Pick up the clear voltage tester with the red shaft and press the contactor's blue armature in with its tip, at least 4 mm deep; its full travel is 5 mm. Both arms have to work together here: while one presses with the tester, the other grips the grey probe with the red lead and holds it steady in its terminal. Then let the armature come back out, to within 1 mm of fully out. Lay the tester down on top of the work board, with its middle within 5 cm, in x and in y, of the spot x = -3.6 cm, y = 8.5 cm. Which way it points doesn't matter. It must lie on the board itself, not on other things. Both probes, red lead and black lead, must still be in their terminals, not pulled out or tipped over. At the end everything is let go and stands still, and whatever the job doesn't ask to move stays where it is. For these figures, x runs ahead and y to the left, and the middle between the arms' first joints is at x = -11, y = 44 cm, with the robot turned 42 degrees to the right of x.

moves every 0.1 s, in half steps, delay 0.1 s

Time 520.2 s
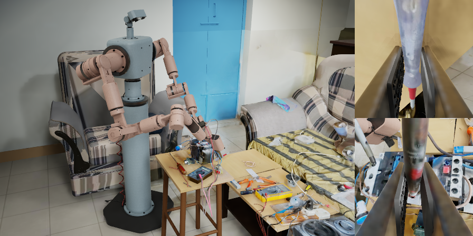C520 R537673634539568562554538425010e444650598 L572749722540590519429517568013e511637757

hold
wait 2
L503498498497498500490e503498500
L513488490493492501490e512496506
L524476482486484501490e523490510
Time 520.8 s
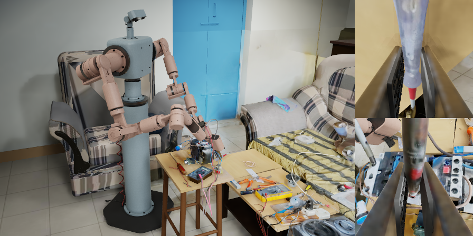C520 R537673634539568562554538425010e444650598 L572749721540590518428518567013e512637758

L534462468477478503490e536488520
L541448458470474503490e546484530
L545430450464470506490e554478536
L543414441462468510490e562470540
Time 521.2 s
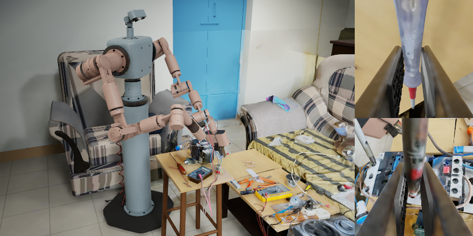C520 R537673634539568562554538425010e444650598 L578740713535594507417527549013e520634763

L538396432459470512490e566460542
L528374425454472516490e568454551
L513358429455476520490e570450560
L495344435457482523490e567442559
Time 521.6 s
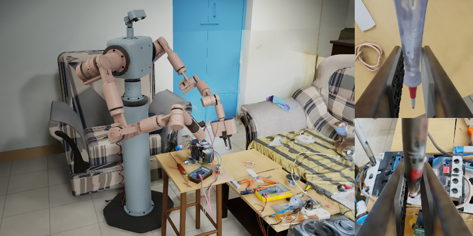C520 R537673634539568562554538425010e444650598 L583718697524596484406528520013e533626772

L474334441460488524490e562438563
L453330456464492526490e557434567
L433332473470498526490e550432567
L417338491475502527490e545432567
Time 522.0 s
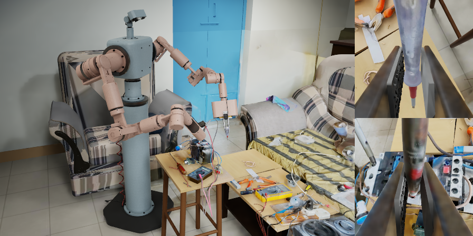C520 R537673634539568562554538425010e444650598 L574684685509591459401512506013e545614785

L405350508480506526490e536434566
L400366522484510522490e530438561
L402388534490510520490e523442556
L411408539495510517490e517450548
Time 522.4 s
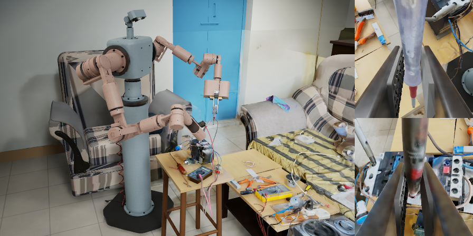C520 R537673634539568562554538425010e444650598 L554654687490584447401494510013e552601797

L426430538497510512490e511460537
L443452532499508508490e507470528
L468472520e504482518
L489490509e501492507
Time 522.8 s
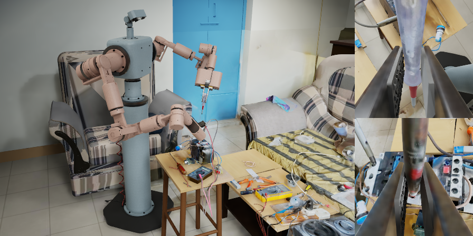C520 R537673634539568562554538425010e444650598 L540641694479582447402486516013e554594804

hold
hold
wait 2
L494500489496502501490e498510494
L481502459487508503490e491540482
